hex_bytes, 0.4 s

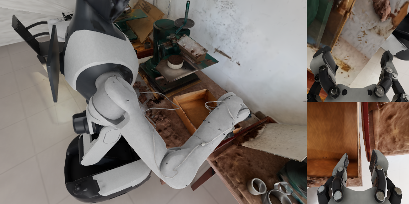R 357 684 366, 24 97 10, 36 1 -93, 50. L -194 719 964, 41 88 -23, -53 2 -85, 100. Camera 822, 0 77 64, 100 0 0

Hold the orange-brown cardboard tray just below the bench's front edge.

8007FF871801806800A5384983A8417EE80E84A2C0
